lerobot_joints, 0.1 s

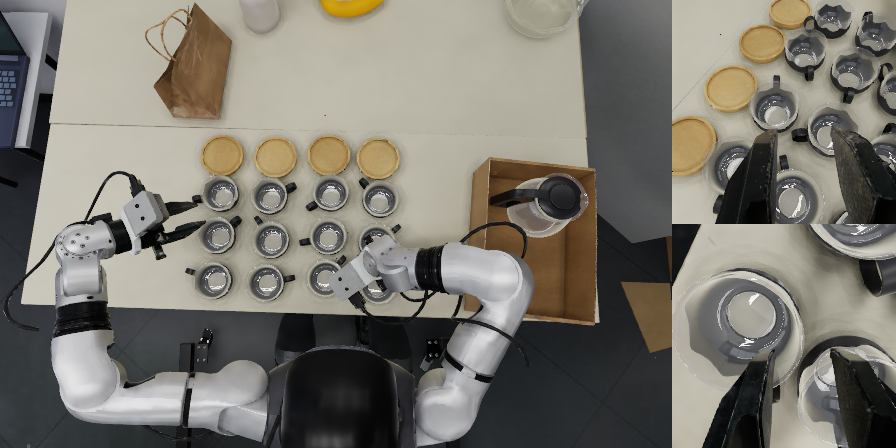R joints -114 -44 110 -28 47 39 38, 207 -52 68, -5 6 -100, 81 59 0, 26. L joints -53 105 -54 15 -74 2 -74, 274 248 212, 41 -72 -56, -87 -49 1, 26. Camera 142 1 896, 18 2 -98, 3 -100 -1
{"right_j1.pos": -114.0, "right_j2.pos": -43.8, "right_j3.pos": 110.5, "right_j4.pos": -28.3, "right_j5.pos": 47.5, "right_j6.pos": 39.0, "right_j7.pos": 38.2, "right_grip.pos": 31, "left_j1.pos": -53.0, "left_j2.pos": 105.5, "left_j3.pos": -54.0, "left_j4.pos": 15.0, "left_j5.pos": -74.3, "left_j6.pos": 2.0, "left_j7.pos": -73.9, "left_grip.pos": 32}

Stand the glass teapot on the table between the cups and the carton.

{"right_j1.pos": -120.5, "right_j2.pos": -48.1, "right_j3.pos": 111.2, "right_j4.pos": -27.8, "right_j5.pos": 48.2, "right_j6.pos": 40.5, "right_j7.pos": 45.8, "right_grip.pos": 33, "left_j1.pos": -53.0, "left_j2.pos": 105.5, "left_j3.pos": -54.0, "left_j4.pos": 15.0, "left_j5.pos": -74.3, "left_j6.pos": 2.0, "left_j7.pos": -73.9, "left_grip.pos": 33}
